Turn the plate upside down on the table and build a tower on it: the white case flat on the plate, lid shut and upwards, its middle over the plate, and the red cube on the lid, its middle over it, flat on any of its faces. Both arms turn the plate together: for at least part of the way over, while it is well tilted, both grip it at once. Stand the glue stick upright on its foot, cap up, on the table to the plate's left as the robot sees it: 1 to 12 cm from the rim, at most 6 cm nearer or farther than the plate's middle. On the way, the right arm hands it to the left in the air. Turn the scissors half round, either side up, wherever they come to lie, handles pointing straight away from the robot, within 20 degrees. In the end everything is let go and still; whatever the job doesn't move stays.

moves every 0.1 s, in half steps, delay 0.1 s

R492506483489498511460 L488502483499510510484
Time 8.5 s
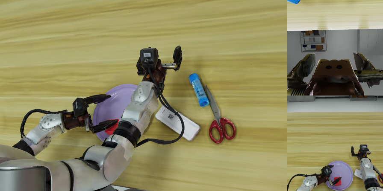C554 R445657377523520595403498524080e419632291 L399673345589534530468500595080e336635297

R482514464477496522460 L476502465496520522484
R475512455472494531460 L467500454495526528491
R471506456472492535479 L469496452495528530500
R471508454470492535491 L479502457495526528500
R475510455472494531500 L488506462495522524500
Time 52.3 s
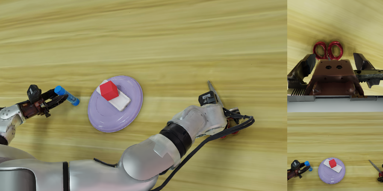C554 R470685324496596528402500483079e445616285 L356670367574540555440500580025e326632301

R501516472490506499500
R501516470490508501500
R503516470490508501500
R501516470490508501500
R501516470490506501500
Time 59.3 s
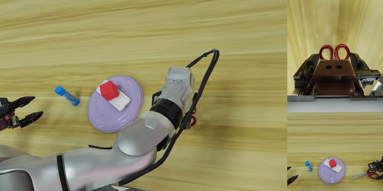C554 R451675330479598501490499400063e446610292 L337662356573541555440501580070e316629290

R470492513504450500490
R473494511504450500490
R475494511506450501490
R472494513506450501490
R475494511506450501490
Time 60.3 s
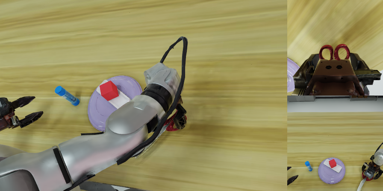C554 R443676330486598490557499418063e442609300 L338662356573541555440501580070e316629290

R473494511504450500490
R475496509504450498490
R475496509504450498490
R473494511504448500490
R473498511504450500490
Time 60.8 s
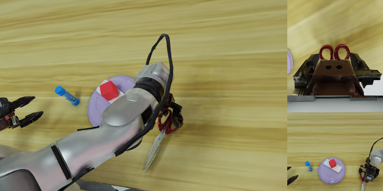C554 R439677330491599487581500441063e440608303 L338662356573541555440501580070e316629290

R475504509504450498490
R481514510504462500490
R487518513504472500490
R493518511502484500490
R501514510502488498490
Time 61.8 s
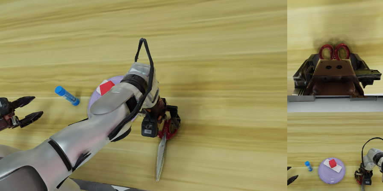C554 R434686329494599485596501471063e432610309 L338662356573541555440501580070e316629290

R503498512
R503494512
R499494510
R499494510
R497494512
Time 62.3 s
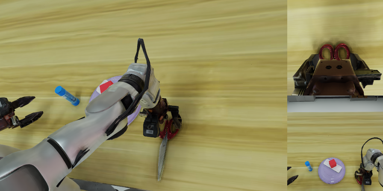C554 R435687330496599486596500472063e430611310 L338662356573541555440501580070e316629290

R493494509
R497494506
R500496502
hold
R498498504
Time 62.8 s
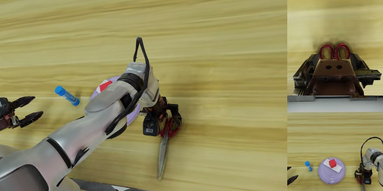C554 R435686331496599486596500473063e430611310 L338662356573541555440501580070e316629290

hold
hold
hold
hold
R500500500500500500518
R500500500500500500518
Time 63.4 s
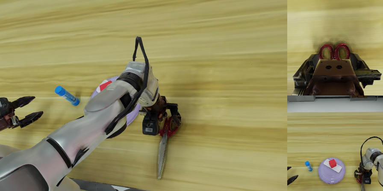C554 R435686331496599487596500473063e430611311 L337662356573541555440501580070e316629290

R500500500500500500515
hold
hold
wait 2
R500478500
R500458500
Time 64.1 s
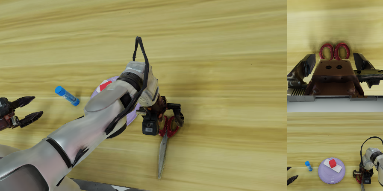C554 R436685331497599486596499473079e432609309 L337662356573541555440501580070e316629290

R492420501
R482398502
R482422502501498506500
R477462503501496508500
R483490506502498504500
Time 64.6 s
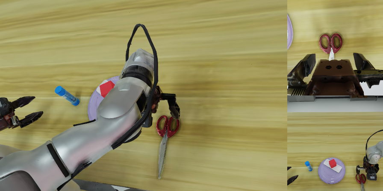C554 R436670331497599486596499473079e441604304 L337662356573541555440501580070e316629290

R496496504
R493496505
R493496505
R498498504
hold
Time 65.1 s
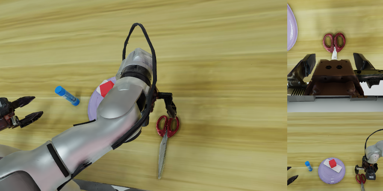C554 R435670331497599486596499473079e441604304 L338662356573541555440501580070e316629290

hold
hold
hold
hold
hold
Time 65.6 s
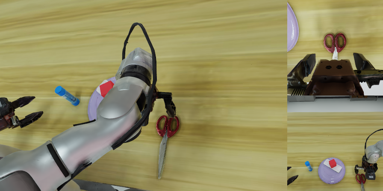C554 R435670331496599486596500473079e441604304 L338662356573541555440501580070e316629290

hold
hold
hold
hold
hold
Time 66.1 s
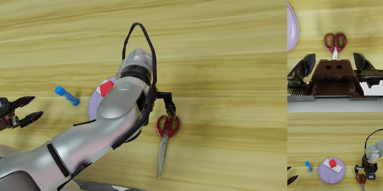C554 R435670331496599486596500473079e441604304 L337662356573541555440501580070e316629290

hold
hold
hold
hold
hold
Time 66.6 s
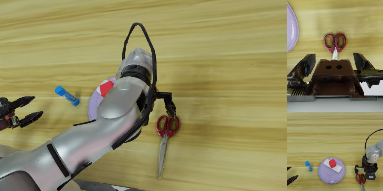C554 R435670331496599486596500473079e441604304 L337662356573541555440501580070e316629290

done
